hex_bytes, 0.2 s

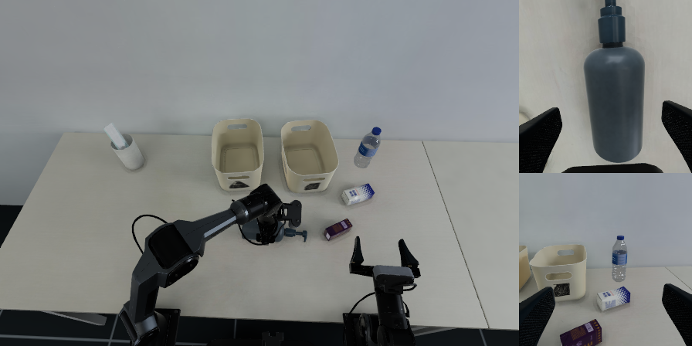R 307 727 264, 8 3 100, 100 -2 -8, 105. L 20 854 377, 1 99 14, -10 14 -98, 94. Camera 952, -1 83 56, 100 1 0

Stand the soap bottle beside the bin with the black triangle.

80080080080080080001580E81B8908008008001B3
